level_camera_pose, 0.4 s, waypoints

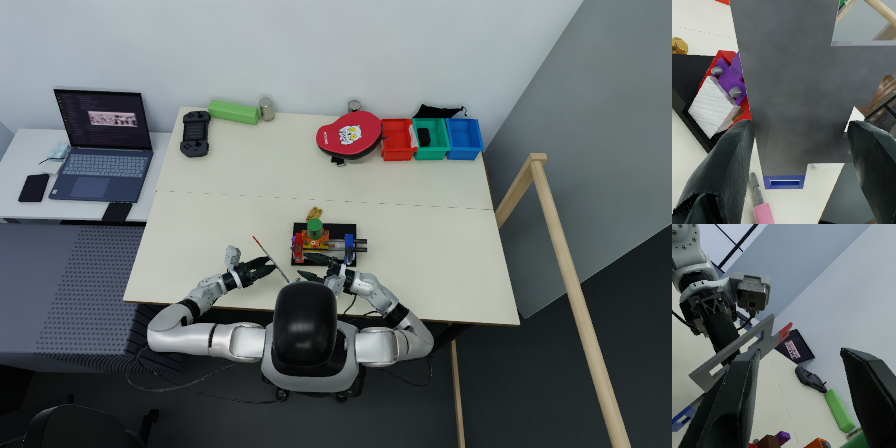R -61 909 373, -95 -14 27, 29 -72 63, 45. L -166 992 409, 86 9 50, 45 -61 -66, 51. Camera 1126, 2 88 48, 100 -2 0
R485727343405486527529428563045 L459748352586509550545439434051

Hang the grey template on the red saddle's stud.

R484736340409479536542453578044 L464751351577491563535424446010
